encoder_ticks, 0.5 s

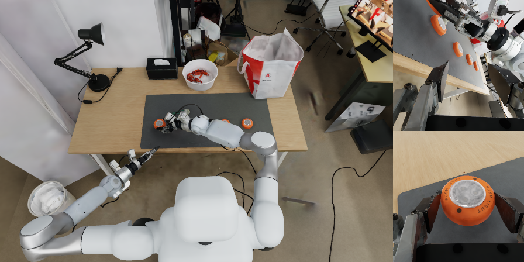R joints 21 77 -75 65 84 -9 -12, 645 221 77, 35 79 -50, 91 -41 -1, 67. L joints -67 -1 137 -113 -130 -1 29, 467 226 114, 71 -67 -19, -18 -45 88, 52. Camera -110 22 1262, 51 -1 -86, -4 -100 -1
2287,2928,1196,2789,3005,1941,1909,67,1287,2041,3611,767,568,2031,2373,52

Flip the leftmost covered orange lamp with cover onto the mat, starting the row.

2319,2846,1181,2821,2929,1983,1699,56,1485,1884,3536,810,326,1983,2553,52
